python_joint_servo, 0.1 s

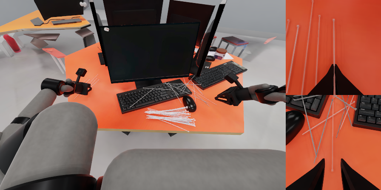R joints -72 79 -94 -94 64 2 -26, 459 -336 53, 52 42 -74, 62 -78 0, 26. L joints 1 58 13 -108 43 47 -23, 568 401 14, 69 -20 -70, -27 -96 1, 1. Torso joints 487. Base. Camera 64 61 476, 70 1 -72, 1 -100 -1
right.servo_j([-1.259, 1.384, -1.637, -1.636, 1.125, 0.034, -0.448])
right.gripper.move(0.026)
left.servo_j([0.020, 1.014, 0.219, -1.886, 0.748, 0.821, -0.393])
left.gripper.move(0.001)
torso.move(0.487)
base.move(0.000, 0.000, 0.000)

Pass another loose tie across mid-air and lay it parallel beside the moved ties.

right.servo_j([-1.256, 1.382, -1.637, -1.633, 1.125, 0.030, -0.448])
right.gripper.move(0.027)
left.servo_j([0.020, 1.014, 0.219, -1.886, 0.748, 0.820, -0.391])
left.gripper.move(0.014)
